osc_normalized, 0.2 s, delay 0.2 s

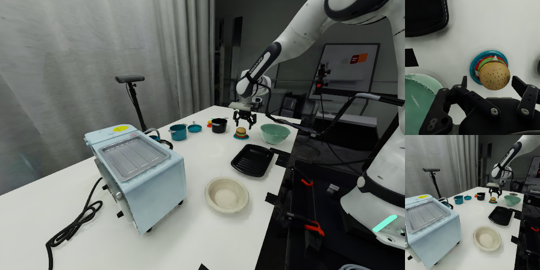R 510 -322 74, -2 1 -100, 98 -18 -2, 88. Camera 294 504 451, 49 -74 -46, -85 -53 -3

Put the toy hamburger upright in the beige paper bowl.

[0.002, 0.002, -0.027, 0.000, 0.000, 0.000, -0.99]
